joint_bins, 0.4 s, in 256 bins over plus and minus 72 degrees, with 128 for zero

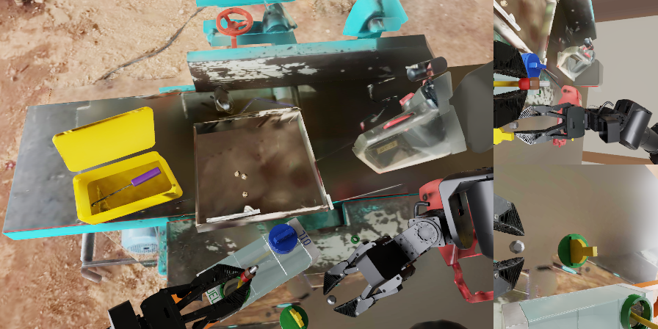R joints 82 -89 -41 -143 -25 22 30, 193 -165 15, -2 57 -82, 100 3 -1, 29. L joints -47 65 -88 -118 45 -16 -25, 289 -23 126, 3 -98 -18, -100 -3 0, 15. Camera 173 34 757, 42 -23 -88, -48 -88 0

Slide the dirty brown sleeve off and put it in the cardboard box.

122 146 120 126 125 116 149 82 128 128 128 128 128 128 128 0
